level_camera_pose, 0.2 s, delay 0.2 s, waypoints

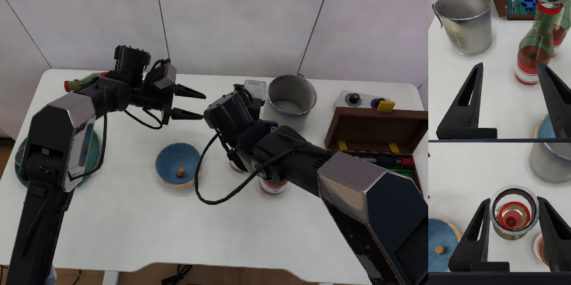R 74 586 370, 8 65 75, 99 0 -11, 45. L -36 619 434, 96 26 -5, -5 0 -100, 55. Camera 790, 0 88 48, 100 0 0
R519647342508565575599500489045 L491655358596526495495500400055

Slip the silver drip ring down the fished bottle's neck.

R519649341508565575599500489000 L491655358596526495495500400054
